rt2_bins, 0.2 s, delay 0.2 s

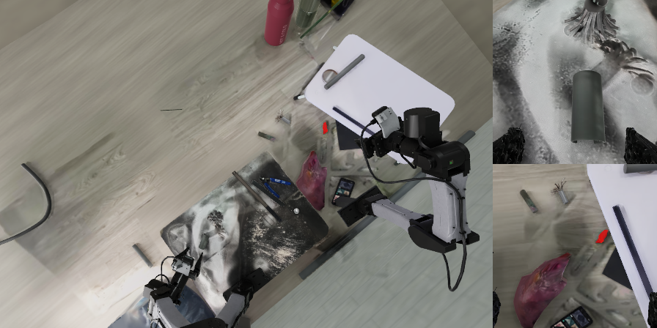R 280 -363 571, 46 -1 -89, -1 -100 0, 94. L 251 397 328, 41 -69 -60, -81 -58 12, 62. Camera 374 56 1330, 6 -4 -100, -56 -83 0

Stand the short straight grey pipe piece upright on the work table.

0 128 128 128 128 128 128 0 128 128 128 129 128 128 90
